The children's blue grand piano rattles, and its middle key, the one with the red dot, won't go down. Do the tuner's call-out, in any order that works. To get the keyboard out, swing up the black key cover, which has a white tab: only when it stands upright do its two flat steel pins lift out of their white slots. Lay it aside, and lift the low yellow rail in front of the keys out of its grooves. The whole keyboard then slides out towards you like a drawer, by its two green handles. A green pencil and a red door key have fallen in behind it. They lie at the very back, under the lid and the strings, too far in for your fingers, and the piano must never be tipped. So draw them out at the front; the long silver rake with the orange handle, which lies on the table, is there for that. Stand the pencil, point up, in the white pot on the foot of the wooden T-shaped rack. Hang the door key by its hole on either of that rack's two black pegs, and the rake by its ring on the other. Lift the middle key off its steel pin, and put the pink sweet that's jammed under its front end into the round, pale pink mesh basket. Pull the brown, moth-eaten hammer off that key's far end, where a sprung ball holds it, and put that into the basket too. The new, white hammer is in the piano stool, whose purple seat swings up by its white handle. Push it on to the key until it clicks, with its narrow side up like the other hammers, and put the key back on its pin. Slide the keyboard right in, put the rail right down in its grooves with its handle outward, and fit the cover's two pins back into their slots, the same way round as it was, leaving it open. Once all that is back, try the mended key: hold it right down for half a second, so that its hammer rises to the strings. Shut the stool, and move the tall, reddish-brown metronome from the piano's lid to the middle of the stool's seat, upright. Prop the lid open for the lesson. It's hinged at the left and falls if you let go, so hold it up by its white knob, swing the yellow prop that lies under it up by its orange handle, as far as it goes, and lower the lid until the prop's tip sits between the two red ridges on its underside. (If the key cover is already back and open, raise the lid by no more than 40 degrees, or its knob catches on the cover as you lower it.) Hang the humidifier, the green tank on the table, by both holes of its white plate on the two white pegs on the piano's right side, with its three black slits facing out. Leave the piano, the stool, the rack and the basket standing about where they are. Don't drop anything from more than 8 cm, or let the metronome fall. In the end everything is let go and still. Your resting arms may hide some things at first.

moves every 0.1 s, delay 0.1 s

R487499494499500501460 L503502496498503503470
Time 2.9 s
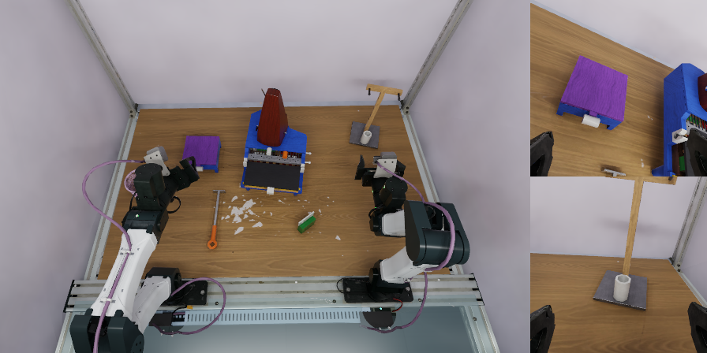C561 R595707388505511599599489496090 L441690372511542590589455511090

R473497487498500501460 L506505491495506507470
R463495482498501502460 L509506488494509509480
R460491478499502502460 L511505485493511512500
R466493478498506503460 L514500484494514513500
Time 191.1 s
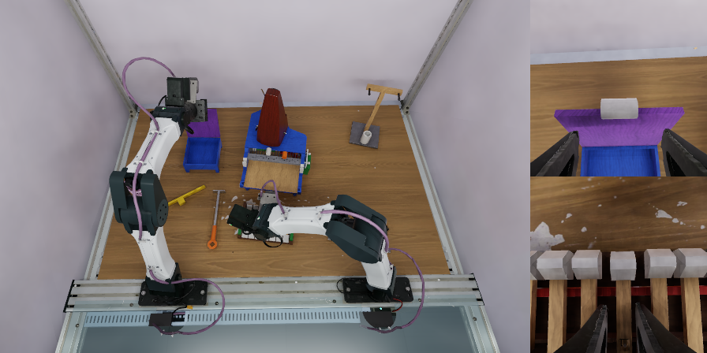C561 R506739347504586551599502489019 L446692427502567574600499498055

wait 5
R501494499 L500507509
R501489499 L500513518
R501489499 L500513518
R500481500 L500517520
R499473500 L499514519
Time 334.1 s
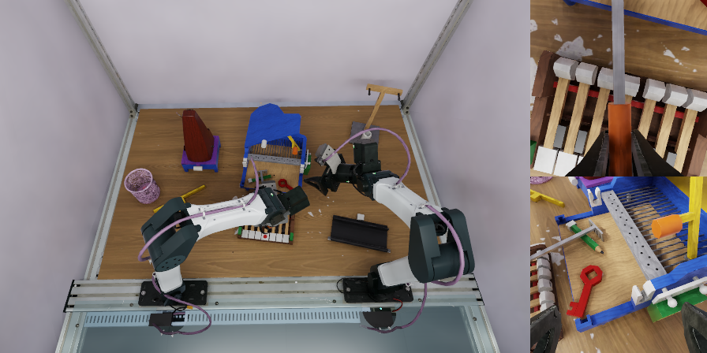C561 R540708375423553537544502590080 L506727347493591541599501514014

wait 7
L502499495
L502499491
L501499487
L501499483
L501498485
L501498485
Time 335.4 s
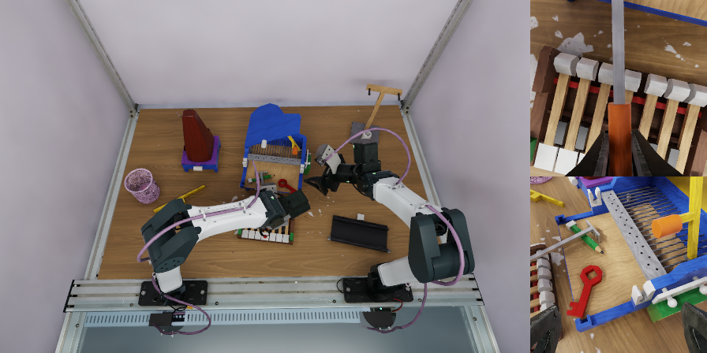C561 R540708375423553537544502590080 L506728345493591542599502513014

L500497486
L500497486
L499497484
L499497484
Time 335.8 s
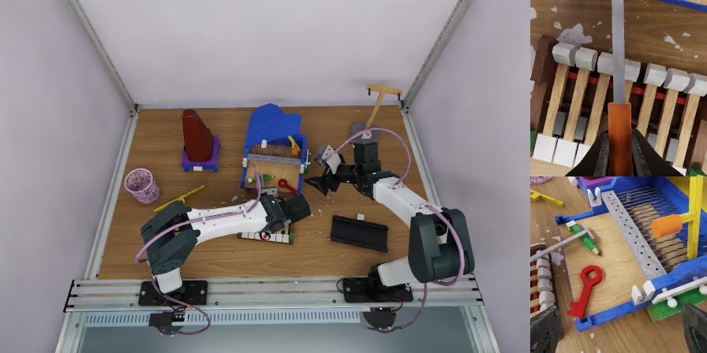C561 R540708375423553537544502590080 L506728342493590542599501513014

L499497484
L499496487
L499496490
L499496493
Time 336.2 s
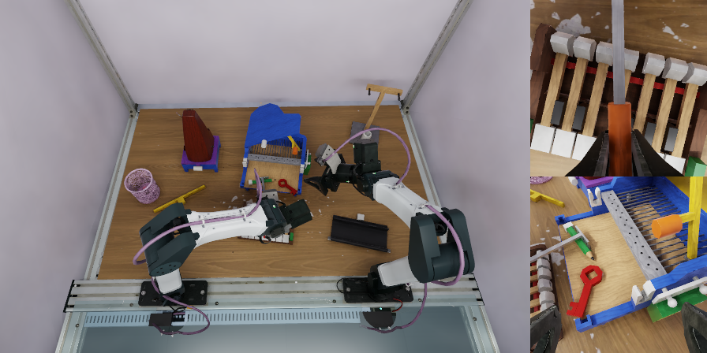C561 R540708375423553537544502590080 L506728340494590543599501513014

L499496493
L499496493
L498496493
L499496494
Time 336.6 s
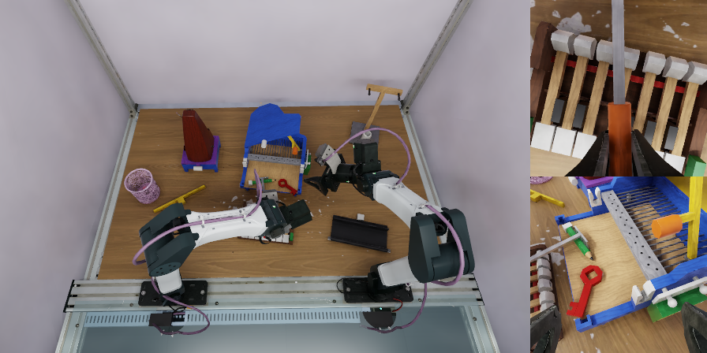C561 R540708375423553537544502590080 L506728340494590542599500513014

L499497496
hold
hold
hold
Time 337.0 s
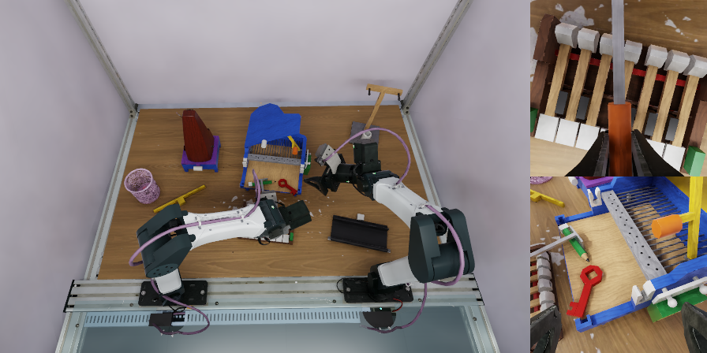C561 R540708375423553537544502590080 L506727338495591541599500514014

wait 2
R506499496499497496495 L500496506502500500490
R512497492498493492495 L499492510
R517496489498490488494 L499484512
R519493487498487486494 L499476515
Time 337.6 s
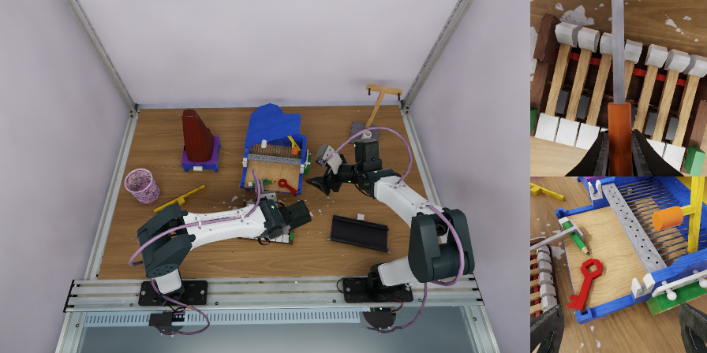C561 R542708375425556535543501590076 L506727338494591541599500513014

R520497481497484485494 L506464506503502500490
R521501476494483483494 L512455497503504498490
R520505475493483484494 L518463481503507499490
R518505475493484485494 L520475469503508500490
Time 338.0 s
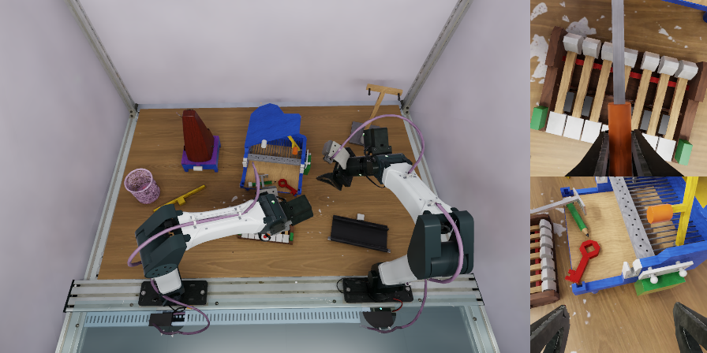C561 R548703374429565528533495594068 L507719338495591541599500512014

R518506476493486485494 L521486463502509501490
R515506479494489488494 L516491474503505501490
R516505481494489487494 L520494480503506500490
R518504481494489487494 L525498481504507499490
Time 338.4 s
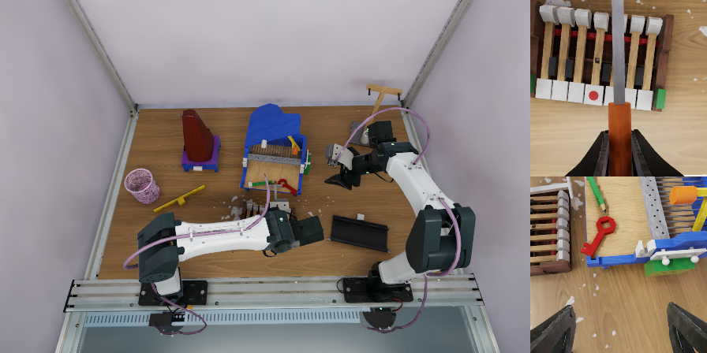C561 R552703370434573518520494598060 L513716326500591541600500500014

R521502482494488485494 L532502476504510500490
R518502483495490488494 L529503481504508500490
R519502481494489487494 L534508489504510500490
R520502479494488486494 L538512497504512499490
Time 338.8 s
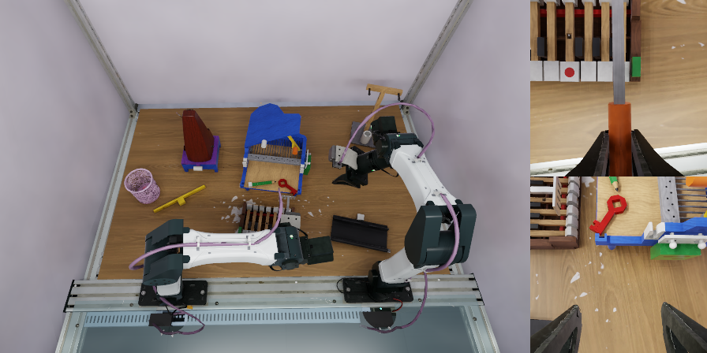C561 R556702368440579512512493599053 L519716317504591540600500491014

R522501480494487484494 L545515499504515498490
R523500479493487484494 L549520508504517497490
R524500477493487483494 L550522516504518496490
R525501477492487483494 L550524525504517496490
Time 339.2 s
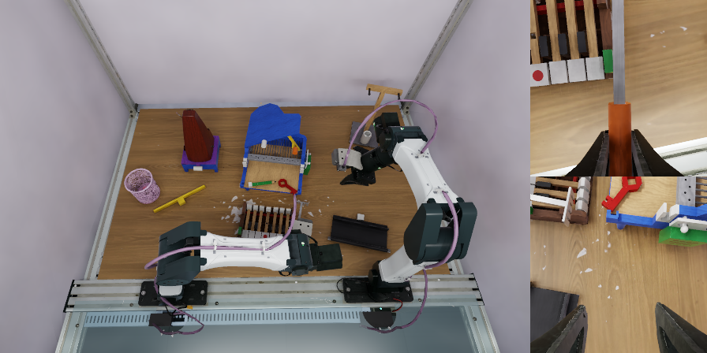C561 R562701365450586506500493600044 L527723315506591540597503478014

R520502479493489487494 L542518523503514495490
R521501479492488486495 L538520526503511495490
R522500478492488486500 L534520524502510494490
R522498479493488485500 L532523522502509495490
